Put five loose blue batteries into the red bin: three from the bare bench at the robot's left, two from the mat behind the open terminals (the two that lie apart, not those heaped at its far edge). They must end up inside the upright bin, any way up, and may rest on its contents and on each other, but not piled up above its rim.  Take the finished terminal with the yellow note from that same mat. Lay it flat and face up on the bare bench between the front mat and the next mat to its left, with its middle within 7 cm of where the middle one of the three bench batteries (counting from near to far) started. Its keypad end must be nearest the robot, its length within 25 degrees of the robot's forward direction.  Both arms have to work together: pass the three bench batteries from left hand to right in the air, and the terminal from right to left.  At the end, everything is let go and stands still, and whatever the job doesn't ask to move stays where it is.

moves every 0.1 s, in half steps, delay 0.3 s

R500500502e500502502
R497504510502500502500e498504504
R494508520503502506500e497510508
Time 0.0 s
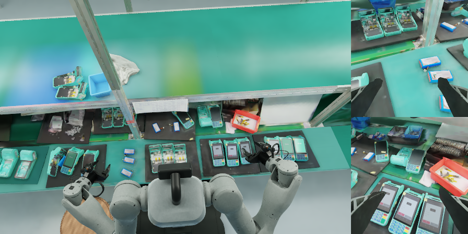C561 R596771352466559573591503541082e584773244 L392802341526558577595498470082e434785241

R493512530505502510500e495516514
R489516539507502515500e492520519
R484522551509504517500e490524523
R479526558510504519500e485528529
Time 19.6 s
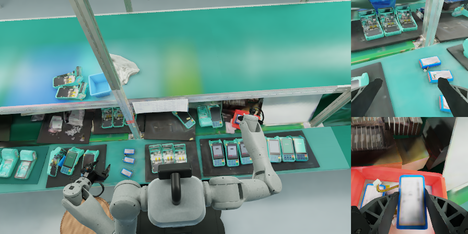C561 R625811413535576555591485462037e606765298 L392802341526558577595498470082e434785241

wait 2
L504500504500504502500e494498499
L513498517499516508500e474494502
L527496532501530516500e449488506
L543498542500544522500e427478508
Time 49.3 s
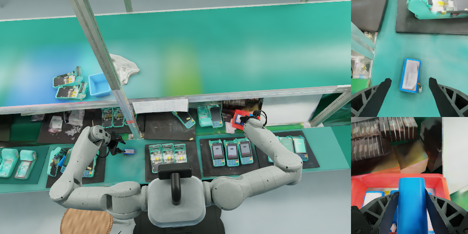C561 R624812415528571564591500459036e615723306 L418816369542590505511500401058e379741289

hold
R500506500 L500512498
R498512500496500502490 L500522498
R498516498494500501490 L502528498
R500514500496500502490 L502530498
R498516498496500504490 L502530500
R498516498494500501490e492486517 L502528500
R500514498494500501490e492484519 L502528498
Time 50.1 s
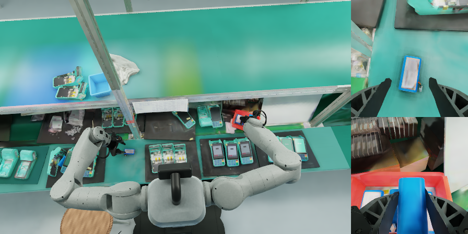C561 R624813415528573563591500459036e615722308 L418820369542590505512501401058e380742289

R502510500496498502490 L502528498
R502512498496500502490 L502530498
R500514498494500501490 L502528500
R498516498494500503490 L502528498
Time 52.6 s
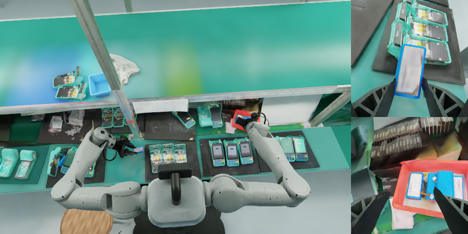C561 R604799406497571570594525479067e618735283 L440811361569572495517477404037e380743289

R426448470518482524500 L578446505483490466490
R430448470520482522500 L576448506483490466490
R428450468520482522500 L576446506483492466490
R431450466518482522500 L576446506483492466490
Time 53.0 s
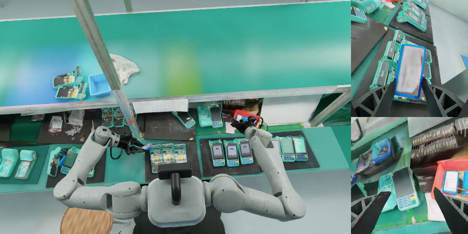C561 R588788400475558578590544497067e614746269 L455799360585552493516461409037e381746290

R428448468518482522500 L578446507483492466490
R430448468518482522500 L576446504481492466490
R429450466518482522500 L576444504483490466490
R431450466518482522500 L576446504483490466490
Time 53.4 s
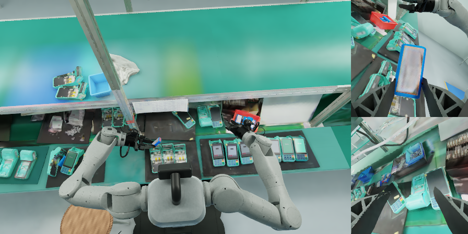C561 R573777393456541580581557516067e610752261 L471787362595529494511446417037e384753292

R429452466518480522500 L576446502481492466490
R428452468518482522500 L576446502483492466490
R426452468518482522500 L576444504483492464490
R427450466518480522500 L576444504481492464490
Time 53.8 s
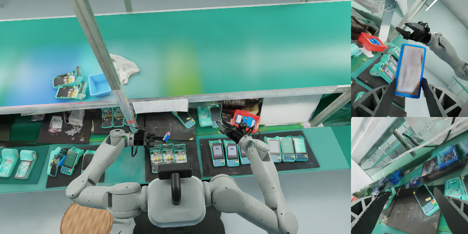C561 R558766386440521577567566535067e607755256 L486776364600505499502434425037e388761293

R429452466518480522500 L576444504483492464490e542548506
R427452466518482522500 L576442502483492464490e548548504
R427450466518482522500 L578444501481492466490
R426448468518482520500 L576438500483492468490
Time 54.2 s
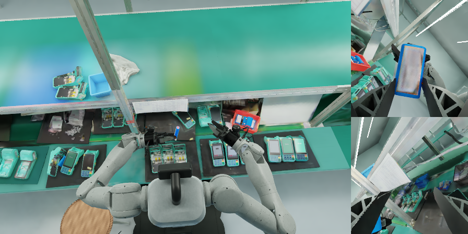C561 R543756379428500569550569552067e605757256 L502764366598480507490425434037e396771294

R424446471517482517500 L576434498484494471490
R439454485509490511500 L559438493492498481490
R458462498 L541446489499500492490
R478478500 L518468496
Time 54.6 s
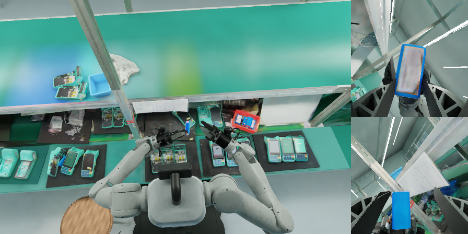C561 R529745373421480558532568566067e606759259 L517753367590461518477421443037e406781295

R490490497 L506486497
hold
hold
hold
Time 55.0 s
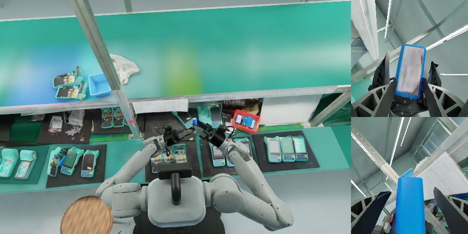C561 R521739372420476556528567569067e607760263 L524744366588456519473422444037e413785296

R500498500500498500460
R500500500500498500460
R502500500500500500469
R500500500500500500486
R500500500500500500486
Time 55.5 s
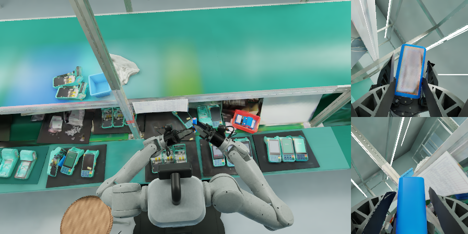C561 R521739372420476555527567569045e607760263 L525744366588456519473422444037e413785296

R500502502500500500486
R500500500 L500498500500500500522
R500500500 L500498500500502500522
L500500500500502500515
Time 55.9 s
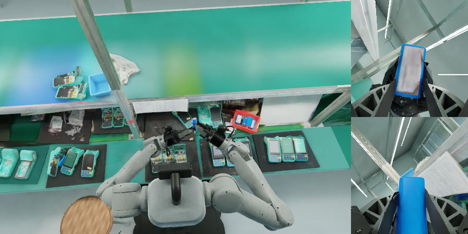C561 R521739372420476555527567569036e607760263 L525744366587456519473422444037e413785296

hold
hold
hold
hold
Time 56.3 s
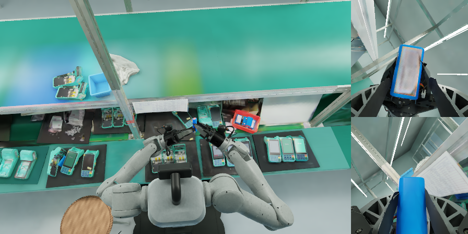C561 R521739372420476555527567569036e607760263 L525744366587455519472422444058e413785297

R510480499 L490490501
R522462500 L480476500
R524456498 L476472502500498502525
R522458498 L478474502502498502525
R510476499 L486486499502500500513
R502492498 L496496500
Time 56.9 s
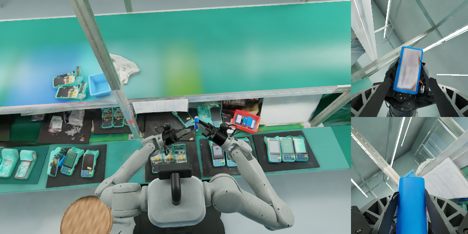C561 R524734372420476555527567569036e607759263 L522741366587455519472421445063e411784296

hold
hold
hold
R503508506498502498490e498502500
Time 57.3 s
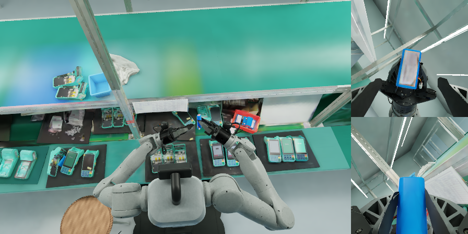C561 R526730372420476555527567569036e607759262 L520739366587455519472422444082e409783296

R514526525495508494490e497508506
R532550553489516487490e497514512
R548574576483524483490e494520522
R564592594480530478490e494526528
R582612603476532474490e491530535
R597626607472536470490e490532543
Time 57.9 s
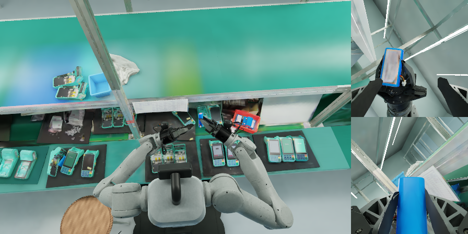C561 R530738380424485563538569562036e606761264 L520738366587455519472422444082e409783296

R612636604469540467490e488530547
R621640593467540465490e487528553
R628638581465540461490e487526557
R633630568465540459490e487522561
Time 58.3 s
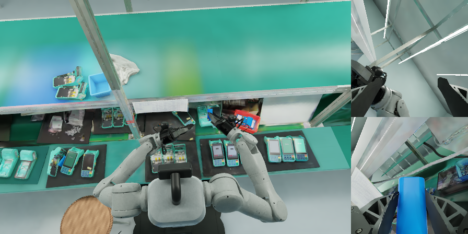C561 R549764401442515580566567535036e605767271 L520738366587455519472422444082e409783296

R632616551467538459490e487518561
R629600537467534459490e489512559
R622580524469532461490e489508559
R613558516473528464490e489504553
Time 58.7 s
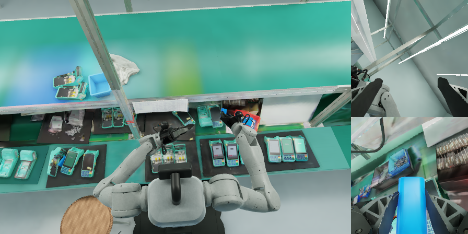C561 R577793416478549584588547496036e602772283 L520738366587455519472422444082e409783296

R596540506477524466490e490502545
R580524503482520470490e493500538
R556514501488514479490e494498528
R532506501493508487490e497498516
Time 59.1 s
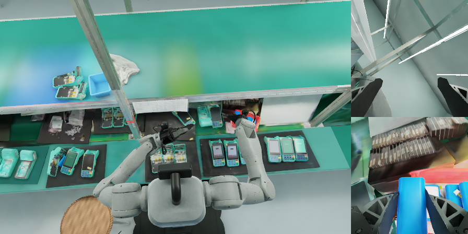C561 R603809420514568572593515468036e600773293 L520738366587455519472422444082e409783296

R512502501e499500506
hold
hold
hold
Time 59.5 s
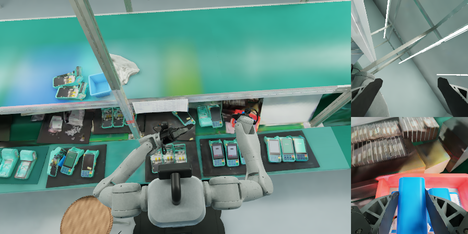C561 R613812420529571565591500459036e599773299 L520738366587455519472422444082e409783296

hold
R500510500
R498520500
R498528498
R500530498e512488497
R500528498e514486499
